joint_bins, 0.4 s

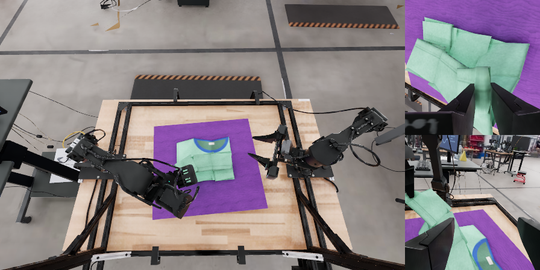R joints 31 47 41 -6 49 2, -20 -163 329, 34 93 -14, 94 -32 12, 56. L joints -28 106 110 -82 -26 49, -112 91 252, 30 -36 -88, -20 88 -43, 12. Camera -253 8 928, 42 0 -91, -1 -100 -1

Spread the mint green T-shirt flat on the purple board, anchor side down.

137 133 124 165 146 109 176 128 123 133 127 115 119 0
